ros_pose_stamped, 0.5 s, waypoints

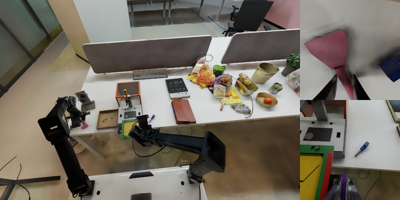R 279 -43 133, 77 2 -64, 3 -100 1, 6. L 444 446 14, 1 0 -100, -15 99 0, 25. Camera -89 -68 831, 64 -3 -77, -9 -100 -3
right_pose: {position: {x: 0.2789, y: -0.0431, z: 0.1332}, orientation: {x: -0.905, y: -0.015, z: -0.424, w: 0.003}}
right_gripper: {position: 0.0060}
left_pose: {position: {x: 0.4437, y: 0.4458, z: 0.0136}, orientation: {x: -0.078, y: 0.997, z: 0.000, w: 0.002}}
left_gripper: {position: 0.0249}

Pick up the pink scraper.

right_pose: {position: {x: 0.2791, y: -0.0424, z: 0.1339}, orientation: {x: -0.906, y: -0.014, z: -0.423, w: 0.004}}
right_gripper: {position: 0.0000}
left_pose: {position: {x: 0.4242, y: 0.4449, z: 0.0405}, orientation: {x: -0.074, y: 0.997, z: 0.000, w: 0.004}}
left_gripper: {position: 0.0000}
